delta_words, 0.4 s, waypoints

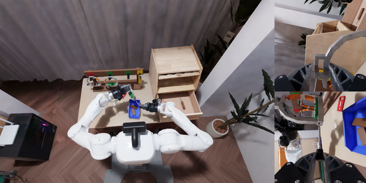R 15 1123 488, -93 29 25, 27 96 -9, 14. L -87 1038 642, 89 -2 46, 12 98 -18, 26. Camera 1333, -1 87 50, 100 1 0

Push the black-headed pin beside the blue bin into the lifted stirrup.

R left 10 down 5 away 1 tipaway 2 cw 3 tipleft 1 close 14 L right 0 close 26
